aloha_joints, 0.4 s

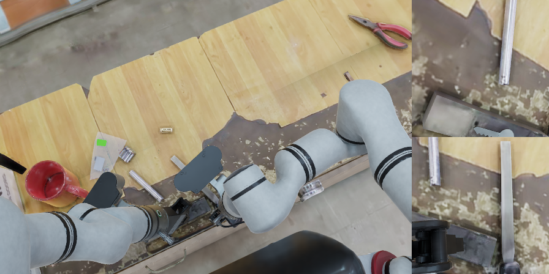R joints 64 107 -135 -108 -124 -100 258, 221 -43 31, 10 3 -99, 34 -94 0, 46. L joints 74 72 25 112 42 1 -255, 238 46 49, 0 -35 -94, 43 -84 32, 0. Camera 135 44 911, 27 -13 -95, -43 -90 0
[1.299, 1.256, 0.431, 1.947, 0.725, 0.015, -4.445, 0.00, 1.119, 1.862, -2.358, -1.878, -2.169, -1.744, 4.497, 0.73]

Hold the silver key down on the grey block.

[1.313, 1.276, 0.441, 1.934, 0.729, -0.002, -4.443, 0.00, 1.107, 1.871, -2.378, -1.865, -2.187, -1.723, 4.489, 0.73]
